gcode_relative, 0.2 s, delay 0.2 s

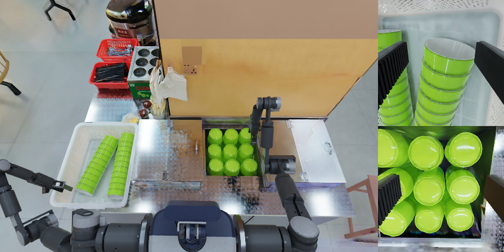R 564 -344 236, 0 -10 -99, -100 0 0, 75. L 264 692 183, -4 -43 -90, 3 90 -43, 64. Camera -91 -2 1390, 54 2 -84, 1 -100 -1

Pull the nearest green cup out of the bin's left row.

T2 G91 G1 X-2.4 Y-20.6 Z-26.0 A-3.7 B-3.8 C-0.3 S28.0
